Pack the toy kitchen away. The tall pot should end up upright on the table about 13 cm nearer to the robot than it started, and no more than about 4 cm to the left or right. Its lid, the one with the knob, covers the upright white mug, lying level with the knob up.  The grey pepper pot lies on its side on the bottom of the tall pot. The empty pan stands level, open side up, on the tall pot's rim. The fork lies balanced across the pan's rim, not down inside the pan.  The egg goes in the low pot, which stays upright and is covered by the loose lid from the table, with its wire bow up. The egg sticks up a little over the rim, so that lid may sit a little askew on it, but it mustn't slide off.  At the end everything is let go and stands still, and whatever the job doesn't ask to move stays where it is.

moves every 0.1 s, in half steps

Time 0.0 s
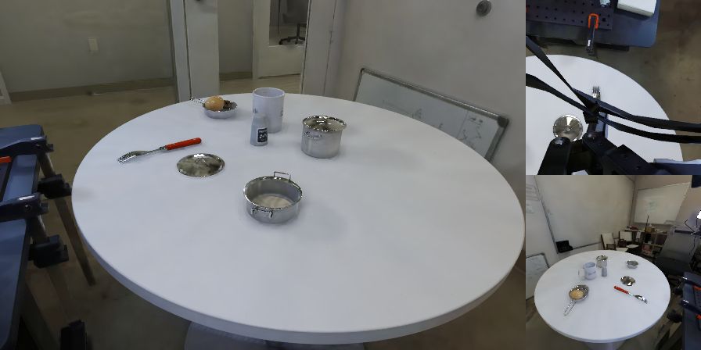C531 R413483422475597496450491586088e345409341

R509510509502498499474
R517520516503496501474
R534538532505494502477
R549554545508490503486
R547552544508490503500
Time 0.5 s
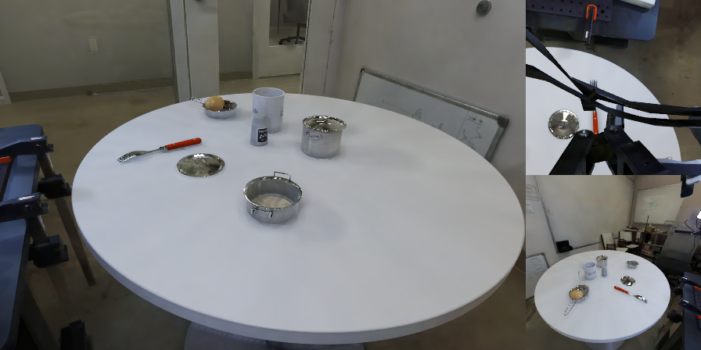C531 R417488425475597497448489585062e348408343

R551556548508490503500
R554556553510488502500
R561556559513488503500
R547538548510490502500
R550538551511490504500
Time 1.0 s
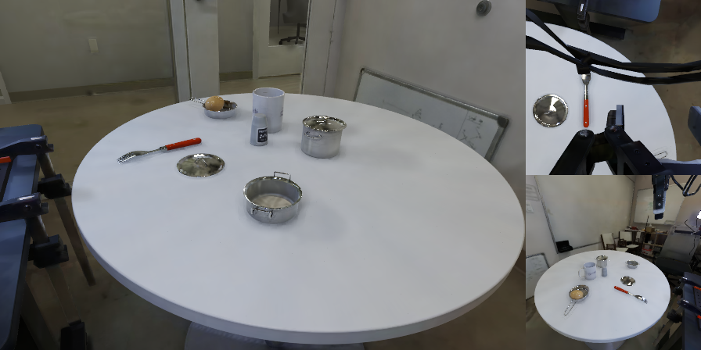C531 R425499432474597499444486581062e359407350

R555540555511490504500
R560546562513488503500
R550536551511490504500
R552540554511490504500
R556544557513490503500
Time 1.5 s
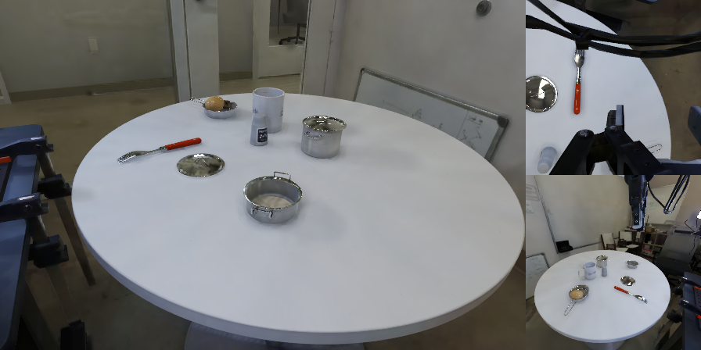C531 R433508440473596502439482577062e369407357

R563550562513488503500
R550538551511492504500
R554542553511490504500
R558544558513490503500
R564548564514488502500
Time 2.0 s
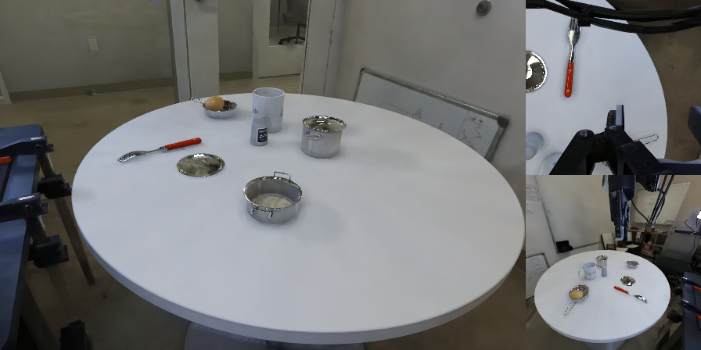C531 R441517447472596505435478573062e379410364

R553538552513492503500
R556542553513492503500
R559546555513490503500
R565550562514488502500
R556540553512492501500
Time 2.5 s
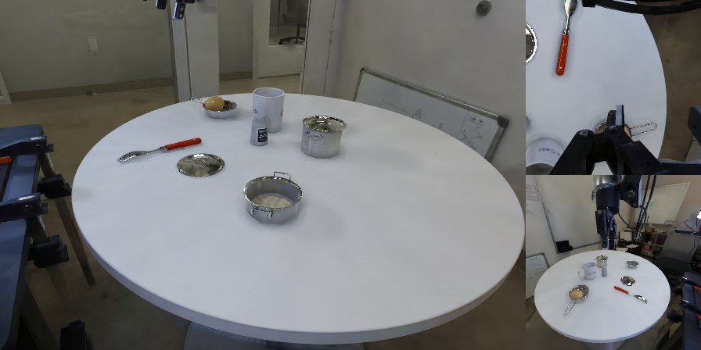C531 R449526455471595508431473568062e390414371

R557544554512492501500
R560546557512490501500
R567550562514490502500
R556538553512492501500
R558544553512492501500
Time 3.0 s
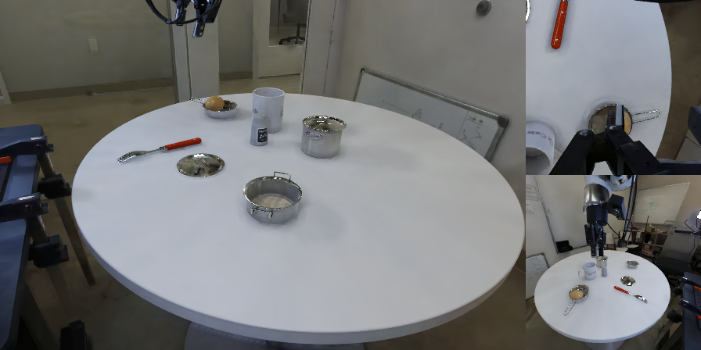C531 R457535463470595511428470563062e400421378

R560548557513490500500
R565554563513488500500
R554542553512492501500
R552550554512492501500
R551556557513492500500
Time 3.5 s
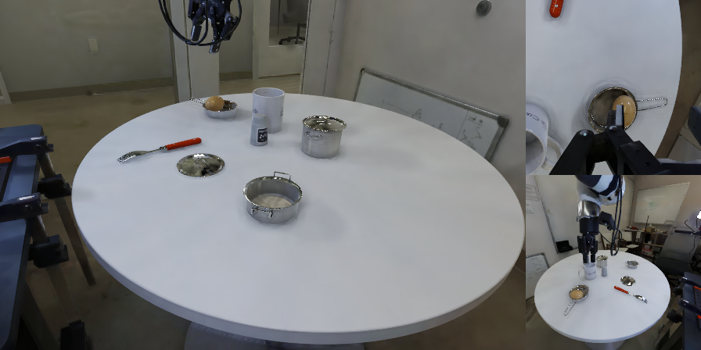C531 R465545470469594513425467558062e409430384

R554562562513490500500
R545548554512492501500
R541556555512492501500
R537562555513492498500
R535566556513492498500
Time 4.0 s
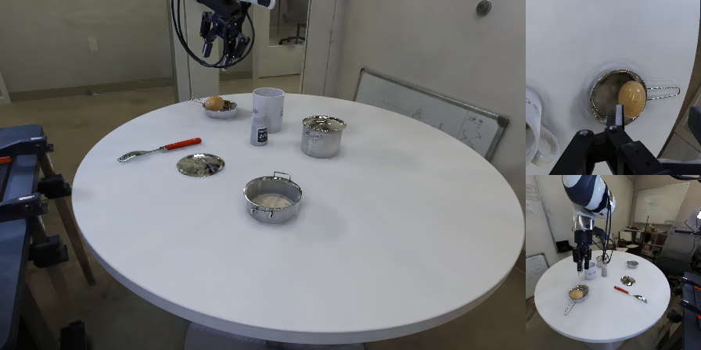C531 R470556476468593516423464553062e416440389

R530556550511494499500
R523550545508496498500
R517542538508496498500
R513534534507496496500
R511528530505496497500
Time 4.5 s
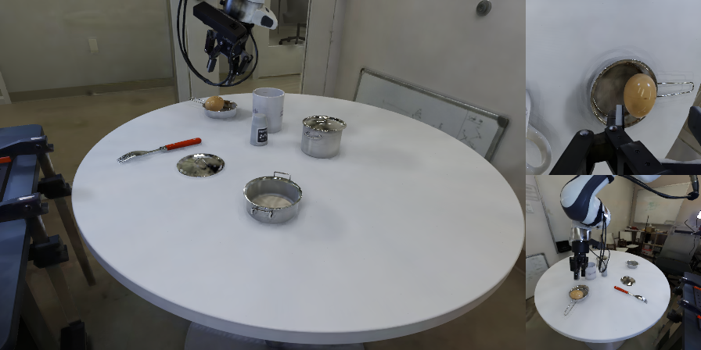C531 R472566481467593518422462551062e420448392

R512522528505498497500
R511518526504498496500
R509516522504498496500
R508516521504498496500
R505516520504496496500
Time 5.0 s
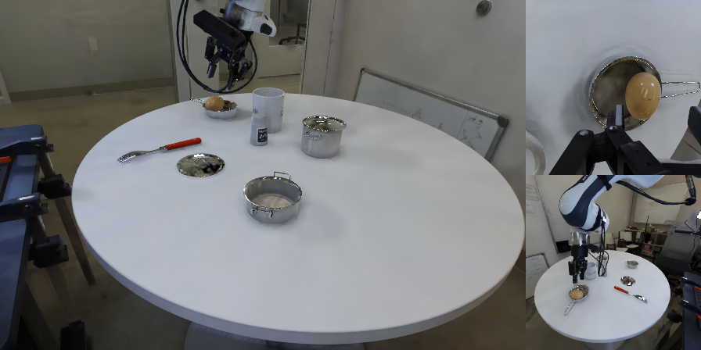C531 R471570483467593518422462550062e421451394

R507514519504496496500
R508508516
R510502515
R510498515
R512496514
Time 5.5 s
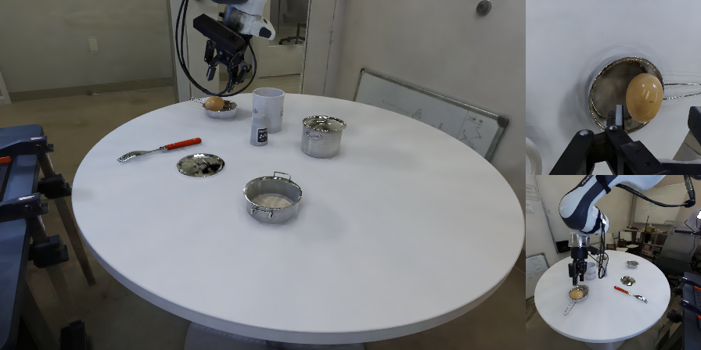C531 R471572483467593519422462550062e421452394

R512498514
R508498512
R506500508
R502502504
hold
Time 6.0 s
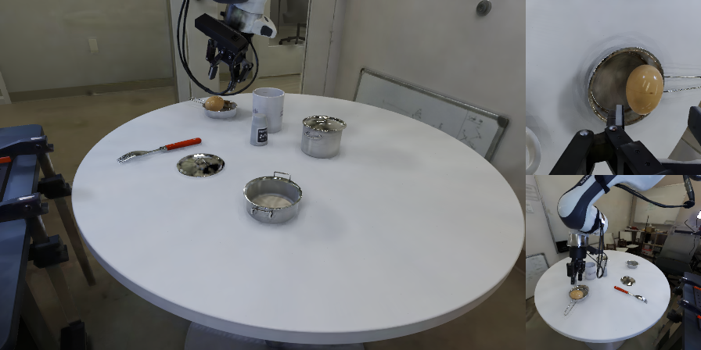C531 R472572485468593520421463548062e421453395

hold
hold
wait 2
R496518500500504500500
R490538503500508500500
R482558505500510500500
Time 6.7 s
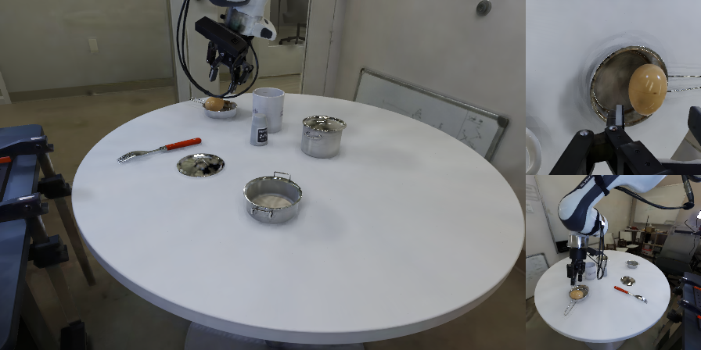C531 R472574486469593520421463549062e422454395

R474570506500512500500
R477566516501512502500
R481554521499510503500
R489540523502510504500
R497520521501508502500
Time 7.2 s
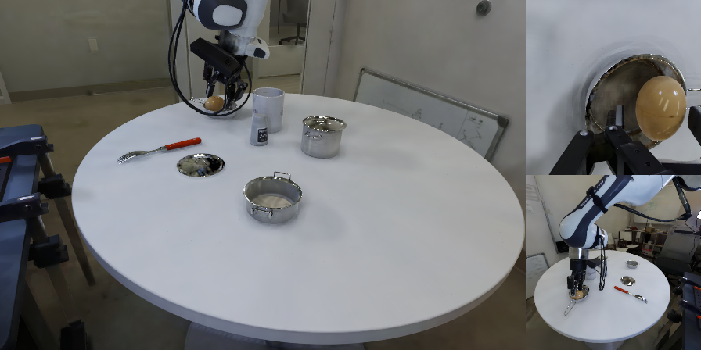C531 R469586488470593521422464550062e422460398

R498516519501508502500
R496514515499508503500
R495516512499508503500
R491510505499506503500
R490504498499506503500
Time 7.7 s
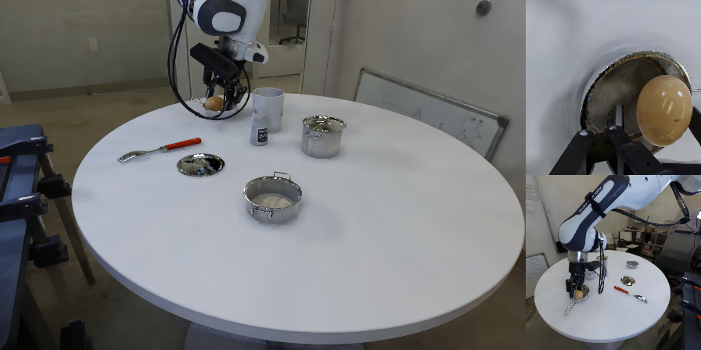C531 R469588489470593522422463551062e423463399

R488496495497506504500
R487492491497506504500
R487492491497506504500
R487492491497506504500
R487492491497506504500
R487492491497506504500
R487492491497504504500
R488492490
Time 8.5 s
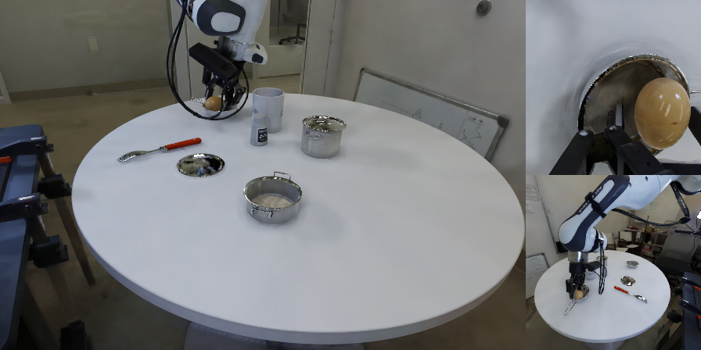C531 R468588489470593522423463552062e422462399

R492492493
R495492494
R498494496
hold
hold
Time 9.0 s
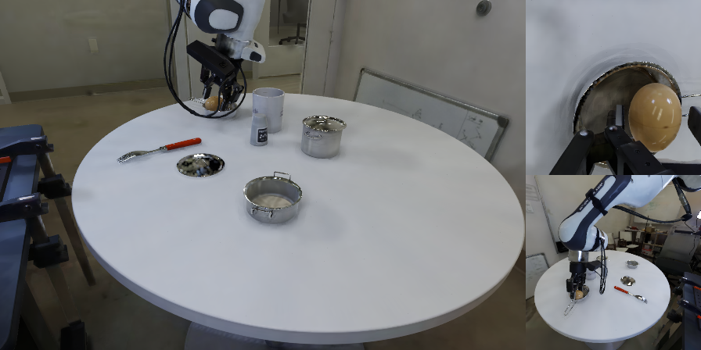C531 R467587488469593521424463553062e422460399

R504502498
R504504498
R504504498
hold
hold
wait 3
